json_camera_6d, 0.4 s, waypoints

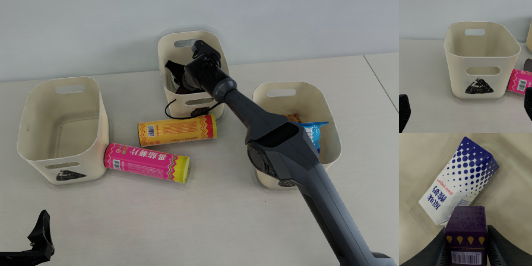R -33 -146 910, -17 -2 98, 82 55 16, 33. L -331 162 543, -13 -61 78, 98 -17 3, 105. Camera 728, 0 -57 -82
{"right": {"position": [-0.033, -0.146, 0.910], "rotation": [0.543, -0.836, 0.078, 0.822, 0.548, 0.158], "gripper": 0.033}, "left": {"position": [-0.331, 0.162, 0.543], "rotation": [-0.115, -0.774, -0.622, 0.984, -0.174, 0.034], "gripper": 0.105}}

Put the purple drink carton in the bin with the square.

{"right": {"position": [-0.033, -0.147, 0.908], "rotation": [0.549, -0.833, 0.073, 0.817, 0.553, 0.165], "gripper": 0.000}, "left": {"position": [-0.331, 0.162, 0.543], "rotation": [-0.116, -0.774, -0.623, 0.984, -0.174, 0.034], "gripper": 0.105}}
